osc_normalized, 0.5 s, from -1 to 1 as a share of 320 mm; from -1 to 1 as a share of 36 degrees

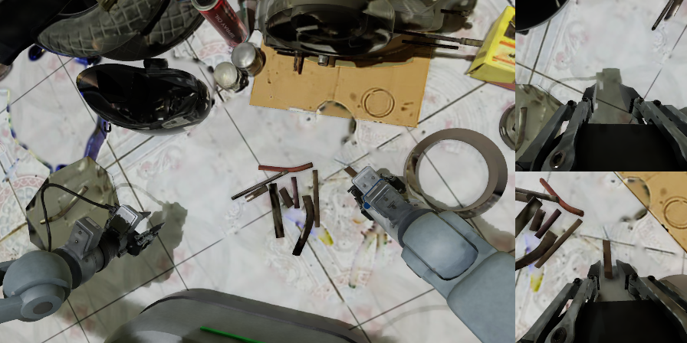R 339 -169 15, 26 36 -89, 81 -58 0, 30. L 190 268 70, 28 -12 -95, -43 -90 -1, 41. Camera 334 -150 864, 0 24 -97, 14 -96 -24

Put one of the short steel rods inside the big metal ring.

[0.000, 0.007, 0.002, 0.004, -0.009, 0.002, 1.00, 0.000, 0.000, 0.000, 0.000, 0.000, 0.000, 0.19]
